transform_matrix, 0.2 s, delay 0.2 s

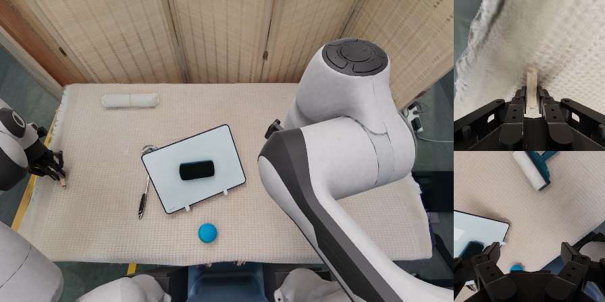R 324 -176 332, -1 0 -100, -70 -71 1, 80. L 410 588 26, -41 -20 -89, 43 -90 0, 14. Camera 130 -30 870, 38 0 -92, -4 -100 -1
right matrix: 0.709 -0.705 -0.005 0.324 -0.705 -0.709 -0.002 -0.176 -0.002 0.005 -1.000 0.332; gripper: 0.080
left matrix: 0.800 0.434 -0.414 0.410 0.385 -0.901 -0.200 0.588 -0.460 0.000 -0.888 0.026; gripper: 0.014

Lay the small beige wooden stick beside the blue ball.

right matrix: 0.709 -0.705 -0.005 0.324 -0.705 -0.709 -0.003 -0.176 -0.002 0.006 -1.000 0.332
left matrix: 0.800 0.435 -0.414 0.413 0.387 -0.901 -0.198 0.590 -0.459 -0.002 -0.888 0.039; gripper: 0.000
